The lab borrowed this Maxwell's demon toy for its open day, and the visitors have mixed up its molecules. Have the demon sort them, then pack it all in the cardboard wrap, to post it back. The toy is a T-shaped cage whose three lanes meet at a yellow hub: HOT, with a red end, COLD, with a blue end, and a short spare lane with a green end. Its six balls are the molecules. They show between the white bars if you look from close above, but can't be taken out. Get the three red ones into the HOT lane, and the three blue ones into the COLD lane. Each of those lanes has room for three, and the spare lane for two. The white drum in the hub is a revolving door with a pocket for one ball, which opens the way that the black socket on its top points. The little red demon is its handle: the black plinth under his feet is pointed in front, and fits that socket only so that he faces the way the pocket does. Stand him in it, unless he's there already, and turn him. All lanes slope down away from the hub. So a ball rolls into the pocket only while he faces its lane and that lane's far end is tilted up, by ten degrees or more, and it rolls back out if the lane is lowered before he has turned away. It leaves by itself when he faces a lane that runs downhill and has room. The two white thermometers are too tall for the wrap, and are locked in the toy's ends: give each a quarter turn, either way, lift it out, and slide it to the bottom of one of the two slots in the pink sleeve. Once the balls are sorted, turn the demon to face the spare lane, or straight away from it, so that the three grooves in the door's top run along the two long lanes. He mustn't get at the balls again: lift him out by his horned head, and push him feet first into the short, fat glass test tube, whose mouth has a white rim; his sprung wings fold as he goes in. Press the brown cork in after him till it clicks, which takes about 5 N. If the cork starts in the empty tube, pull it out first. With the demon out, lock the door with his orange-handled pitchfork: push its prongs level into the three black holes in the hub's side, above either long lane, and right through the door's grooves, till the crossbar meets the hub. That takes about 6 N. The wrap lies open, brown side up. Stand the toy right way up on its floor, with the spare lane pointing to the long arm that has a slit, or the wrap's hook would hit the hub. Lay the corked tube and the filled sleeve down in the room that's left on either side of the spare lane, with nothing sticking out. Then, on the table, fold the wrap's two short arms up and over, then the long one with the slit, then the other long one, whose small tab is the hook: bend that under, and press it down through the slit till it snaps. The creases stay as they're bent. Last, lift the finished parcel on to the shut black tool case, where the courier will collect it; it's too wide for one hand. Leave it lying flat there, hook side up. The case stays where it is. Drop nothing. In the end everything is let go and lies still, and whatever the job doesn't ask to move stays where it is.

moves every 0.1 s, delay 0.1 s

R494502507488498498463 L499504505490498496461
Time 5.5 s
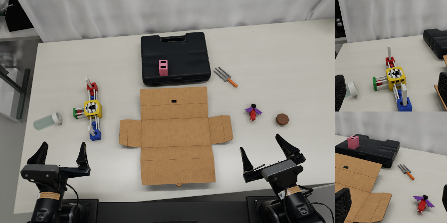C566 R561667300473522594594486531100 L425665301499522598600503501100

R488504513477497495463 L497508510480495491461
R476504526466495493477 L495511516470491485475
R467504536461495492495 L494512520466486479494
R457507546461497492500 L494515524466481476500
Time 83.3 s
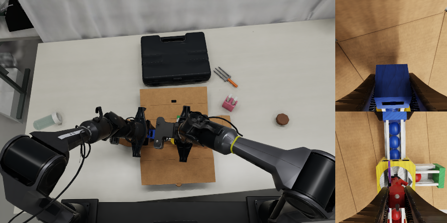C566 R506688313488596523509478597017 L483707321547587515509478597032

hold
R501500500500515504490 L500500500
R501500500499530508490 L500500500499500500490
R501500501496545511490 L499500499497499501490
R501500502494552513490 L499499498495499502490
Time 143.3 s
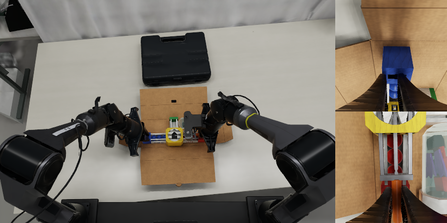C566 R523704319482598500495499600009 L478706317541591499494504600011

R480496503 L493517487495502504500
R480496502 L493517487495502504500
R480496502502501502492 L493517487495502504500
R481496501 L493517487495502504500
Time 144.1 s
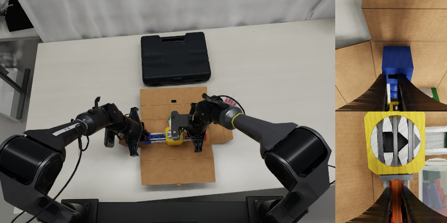C566 R514704319482598501495498600009 L478706317541591499493504600011

R481492505504500505492 L495516487495503504500
R482492505504500505492 L495517487496503504500
R482492505503500505492 L494517487496503504500
R482492504503501505492 L494517487495503504500
R482492504504501505492 L495516487495503504500
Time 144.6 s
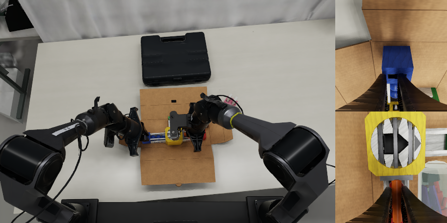C566 R514704320483599501495499600009 L478706317541591499493504600011

R482492504504501505492 L495516487495503504500
R482492504504501505492 L494517487496503504500
R482492504503501506492 L494517487496503504500
R482492504503501506492 L494517487496503504500
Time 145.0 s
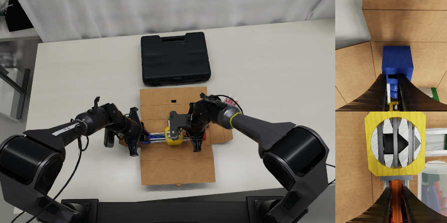C566 R514704320483599501495498600009 L478706317541591499493504600011

R482492504504500505492 L495516487495503503500
R490496501501501503492 L495515489496503503500
R496500498499501501492 L495514490497502503500
R498501496 L497510494498502502500
R500501495498501500492 L499507497499502502500
R500501495498501500516 L498508496499502502500
R500501496498501501516 L498508495499502502500
R500501496498501501512 L498508495499503502500
R501501497 L498508495499502502500
R502502497 L498508495499502502500
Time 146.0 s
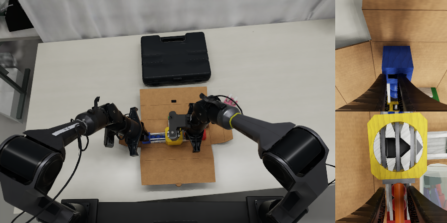C566 R513704319482598500496499600024 L478706317541591499493504600011

R503502498 L498508495498502502500
R503501498 L498508495499502502500
R505489498499502499500 L498508495499502502500
R507476498499503500500 L498508495499503502500
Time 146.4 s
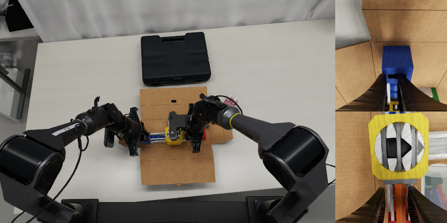C566 R513704319482598500496500600024 L478706317541591499493504600011

R513473503496515503500 L498508495499502502500
R519475508493527505500 L498508495499502502500
R522481512491538507500 L501502500501502501500
R523485512489544509500 L504496505503502499500
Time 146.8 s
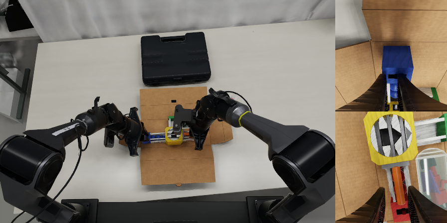C566 R518697320478598498519506598024 L478706317541591499493504600011

R523488511487546510532 L498486505502503499500
R524489510486546510532 L493477505501503498500
R523489509486546511519 L470477508500504494500
R523488509486546511500 L450483509497506490500
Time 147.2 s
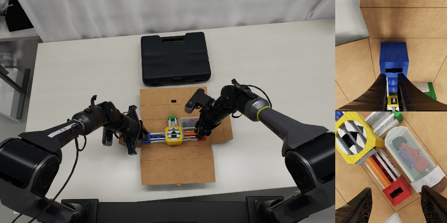C566 R526695325467595499563522574055 L475701319543590500493504600011

R523488509486546512500 L435488510499506483500
R523488510486546512500 L431490507501504478500
R523487510485545513500 L442493504503502477500
R523487511485545513500 L454495502504501478500
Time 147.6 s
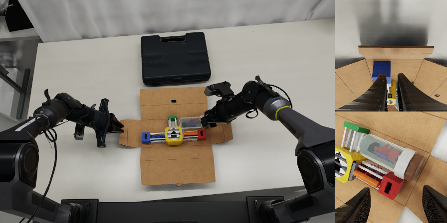C566 R534692328457590505587540529056 L451697323560580500494504600011

R523487511485545514500 L476496500503501485500
R523487510485544515500 L492497498502502492500
R522488510484544516500 L502498498501502496500
R522489510484543517500 L504499498500502497500
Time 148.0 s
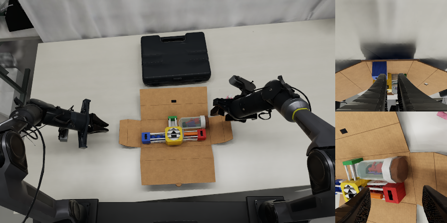C566 R541689333449585514582553477056 L445697323568573503494501600011

R522492510483543518500 L504499498500502498500
R522494509482542518500 L504499497499502498500
R521496509481541519500 L503500498
R520498509481540520500
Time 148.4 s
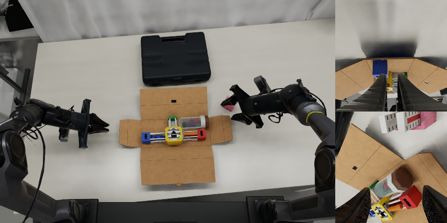C566 R549688336443579525549556434056 L445696323569572502495502600011

R520501509480539521500
R519505509478539522500
R519508508477538523500
R518510508477538524500
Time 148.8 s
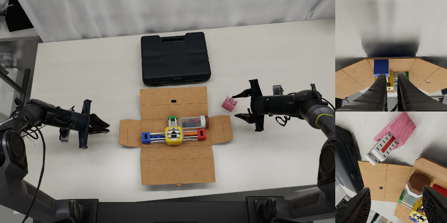C566 R556689340441573535502544410056 L445696323570572502495502600011

R517513507476537524500
R517514508476536525500
R515514507478532523500
R513514506480529522500
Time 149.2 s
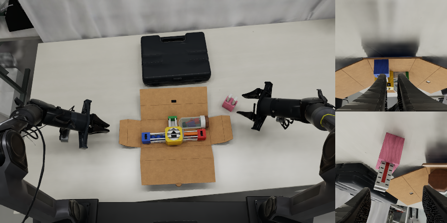C566 R562694343439568542457516411056 L445696323570572502495502600011

R507509503487518515500
R502504500493509509500
R499500499497503504500
R498499498498501503500
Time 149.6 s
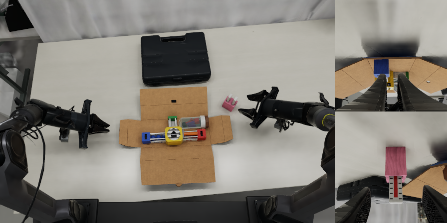C566 R564696344439566544443503418056 L445696323570572502495502600011

R498499498499501503500
R498499498
R499499498
hold
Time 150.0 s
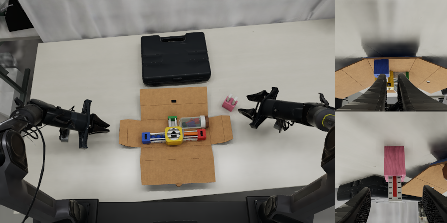C566 R564696343439565544442501418056 L445696323570572502495502600011

hold
hold
hold
R496511504
R492521508
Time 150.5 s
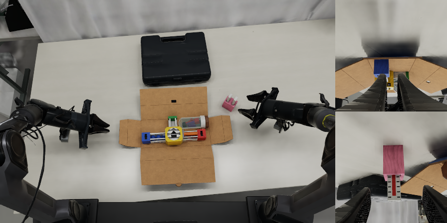C566 R564696343438565544442500419056 L445696323570572502495502600011

R487526512500501499500
R485526515
R485522515
R487518515502500497500
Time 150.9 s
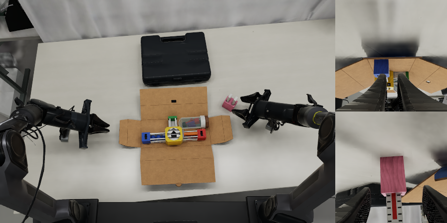C566 R558705346437564544441497420056 L445696323570572502495502600011

R490514514502500497500
R492511514502500497500
R496507510502500497500
R499503508502499497500
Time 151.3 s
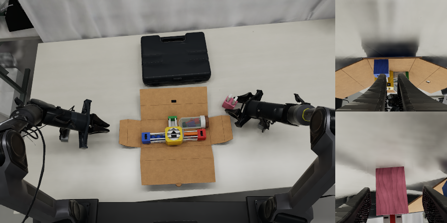C566 R555709349438565544440497420056 L445696323570572502495502600011

R501501505502499497500
R501500505502499497500
R501500504502499497500
R502500504502499497500
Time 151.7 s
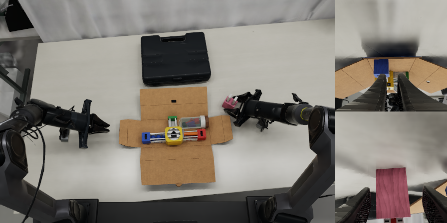C566 R555709350438565544440497420056 L445696323570572502495502600011

R502500503
R501500502
hold
hold
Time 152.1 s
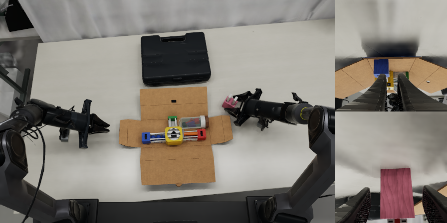C566 R555709350439565545441500419056 L445696323570572502495502600011

hold
hold
R500500500500500500460
R500500500500500500460
R500500500500500500460
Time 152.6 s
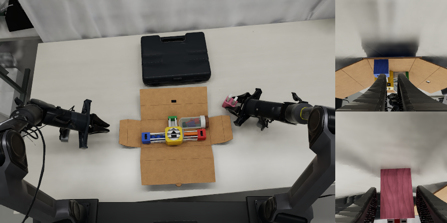C566 R555709350439565545441500419030 L445696323570572502495502600011

R500500500500500500471
R500500500500500500471
R500500500500500500471
R499487500
R499475500501499500490
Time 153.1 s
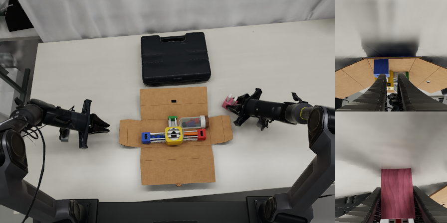C566 R555709350439565545441500419030 L445696323570572502495502600011

R490471497507490495490
R481473495513481490490
R473479492519471485490
R469482491523466482490
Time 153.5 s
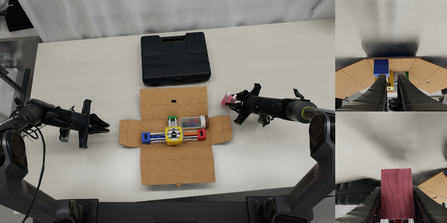C566 R550701350437566542454513412030 L445696323570572502495502600011

R468484491526464481490
R467485491527464482490
R468486491528463483490
R468487491528463483490
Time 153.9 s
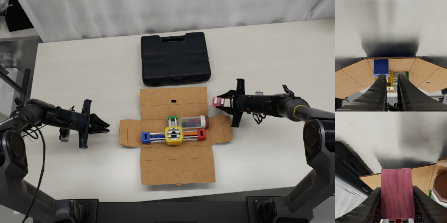C566 R539697347434567534496543410030 L445696323570572502495502600011

R468488491528463483490
R468489491528463484490
R468490492529463485490
R468490492529463486490
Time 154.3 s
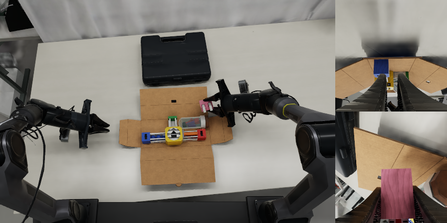C566 R528695344432568526538564433030 L445696323570572502495502600011

R468490492530463487490
R469490492530462487490
R469490492531462488490
R469490493531463489490
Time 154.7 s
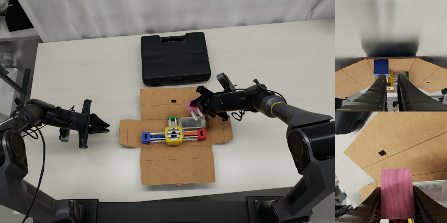C566 R517693341430569519566572478030 L445696323570572502495502600011

R468492493531463490490
R468494493531463490490
R468497492531463490490
R469500492530463490490
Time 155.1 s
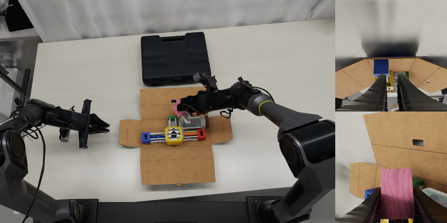C566 R506690338430570513570565531030 L445696323570572502495502600011

R469503492530463491490
R469504493530462492490
R469506493530462492490
R469507494530462493490
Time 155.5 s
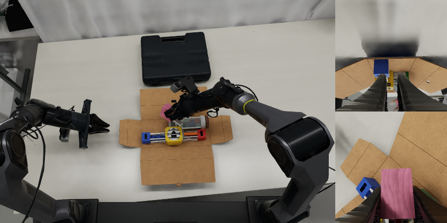C566 R494691335431572506551543574030 L445696323570572502495502600011

R469510493530462493490
R469511494530462494490
R472512495527466495490
R476511496524469496490
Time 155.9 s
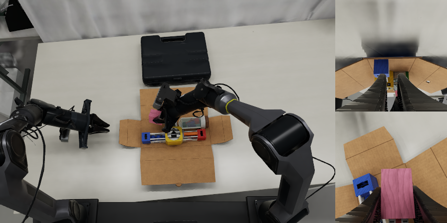C566 R484695331434575500515514598030 L445696323570572502495502600011

R486507498516481497490
R494503501509490498490
R500500503504497499490
R501499504503499499490
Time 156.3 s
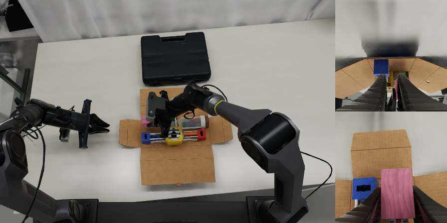C566 R479697330435576497498502600030 L445696323570572502495502600011

R502499503
R502499503
R501498503
R500498502
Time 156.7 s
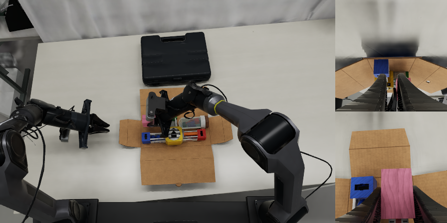C566 R480697330436577498498501600030 L445696323570572502495502600011

R500498501
hold
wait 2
R499507501
R498514501500499500490
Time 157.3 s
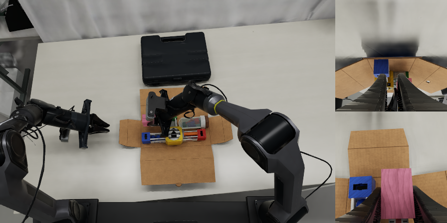C566 R480697330436577498497500600030 L445696323570572502495502600011

R498521501
R498524500
R498521499
R499518498
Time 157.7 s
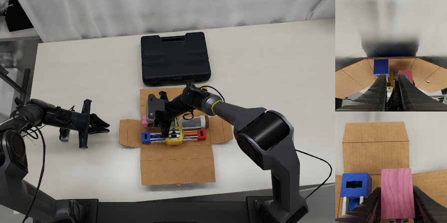C566 R479703332436577499496498600030 L445696323570572502495502600011

R500517497
R500516497
R500513497
R500509496
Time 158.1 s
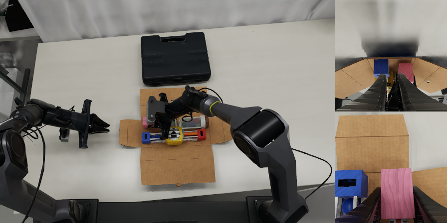C566 R479706332436577499496498600030 L445696323570572502495502600011

R501506496
R501505496
R500505496
R500505496
R500504497
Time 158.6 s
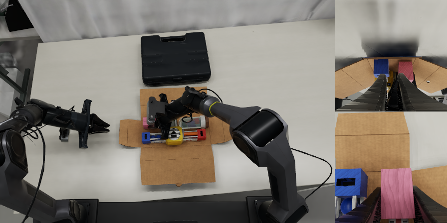C566 R479707331436577499496499600030 L445696323570572502495502600011

R500503497
R500502498
hold
hold
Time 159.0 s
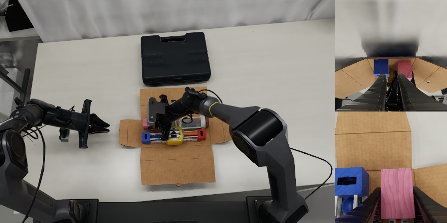C566 R479708331436577498497500600030 L445696323570572502495502600011

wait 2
R500500500500499500514
R500500500500499500508
R500500500500499500506
hold
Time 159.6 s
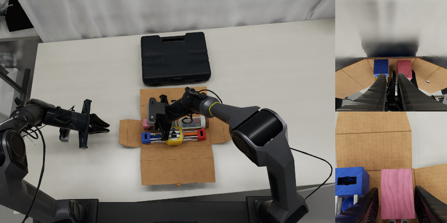C566 R479708331436577498497500600038 L445696323570572502495502600011

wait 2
R508489500
R517480500
R526474500495505500500
R532472500491511500500
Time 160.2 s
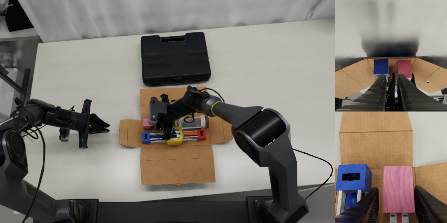C566 R483704331436576497496500600038 L445696323570572502495502600011

R537476498481521499500
R541480497475528499500
R544483496470534499500
R544486496468536499500
